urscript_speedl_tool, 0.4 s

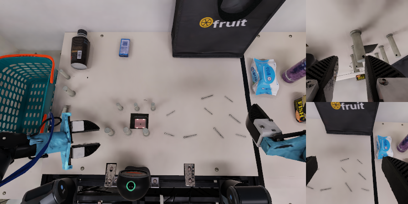R 259 360 90, -1 64 77, 100 -2 3, 96. L -198 613 65, 66 73 19, -6 -21 98, 38. Camera 691, -1 96 29, 100 1 0

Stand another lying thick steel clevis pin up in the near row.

speedl(in_tool([0.000, 0.000, 0.000, 0.00, 0.00, 0.00]), a=5) # right
rq_move(0) # right
speedl(in_tool([-0.002, -0.012, -0.010, 0.17, 0.19, 0.66]), a=5) # left
rq_move(152) # left
